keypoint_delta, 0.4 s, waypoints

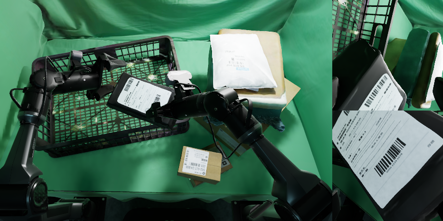R -16 620 268, -60 77 21, 78 52 35, 100. L -167 595 379, 69 56 46, 46 -83 32, 100. Camera 886, -2 92 40, 100 2 0

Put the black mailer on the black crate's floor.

R443524574507513488509503496 L478540512488505515500502494
